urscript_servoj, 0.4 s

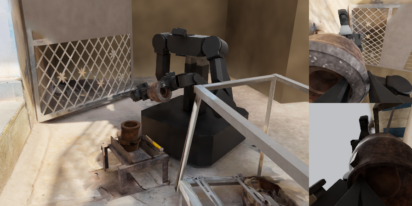R joints 0 3 7 -103 -123 -11 77, 420 -24 507, 0 87 49, -6 49 -87, 0. L joints 21 -24 -17 128 112 54 -65, 417 38 549, -2 -96 -26, 0 -26 96, 26. Torso joints 303. Base. Camera 1589 1048 989, -70 -63 -34, -67 74 0
servoj([-0.0038, 0.0490, 0.1195, -1.7986, -2.1512, -0.1897, 1.3437]) # right
rq_move(255) # right
servoj([0.3713, -0.4208, -0.3001, 2.2398, 1.9600, 0.9414, -1.1312]) # left
rq_move(188) # left
set_torso([0.303])
set_base([0.000, 0.000, 0.0000])

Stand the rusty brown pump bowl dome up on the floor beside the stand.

servoj([0.3714, -0.4149, -0.3028, 2.2427, 1.9600, 0.9409, -1.1312]) # left
rq_move(255) # left
set_base([0.000, 0.000, -0.0006])
